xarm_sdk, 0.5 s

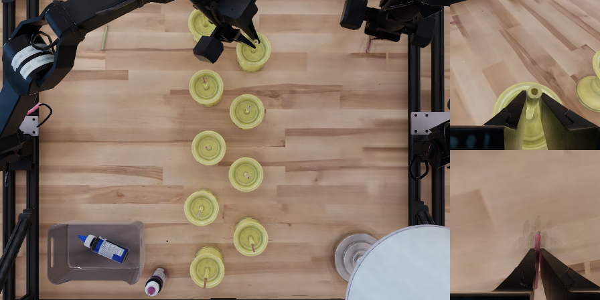R 253 -337 26, -8 2 -100, -25 -97 0, 3. L 214 -59 113, -45 -66 -61, -84 54 3, 9. Camera -7 -5 852, 0 0 -100, 0 -100 0
right.set_servo_cartesian([252.6, -337.3, 25.6, -179.9, 4.9, -14.6])
right.set_gripper_position(30)
left.set_servo_cartesian([214.1, -58.8, 113.0, 177.1, -52.7, -120.7])
left.set_gripper_position(100)

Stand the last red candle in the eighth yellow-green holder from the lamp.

right.set_servo_cartesian([249.1, -318.7, 47.5, -174.5, -0.4, -7.7])
right.set_gripper_position(0)
left.set_servo_cartesian([214.1, -58.6, 113.0, 177.1, -52.7, -120.7])
left.set_gripper_position(26)
